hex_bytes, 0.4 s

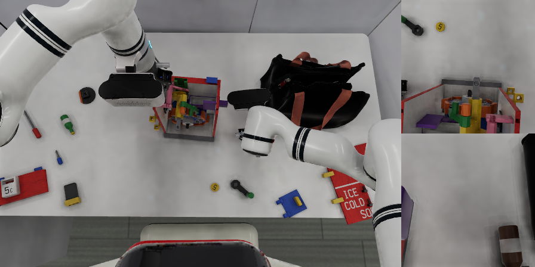R 155 846 228, 14 95 27, 99 -16 5, 18. L -99 604 262, 8 100 2, -100 8 4, 17. Camera 866, 0 97 25, 100 0 0

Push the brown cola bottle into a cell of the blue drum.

7FA7F6821800800800C60800800800800800800B1D
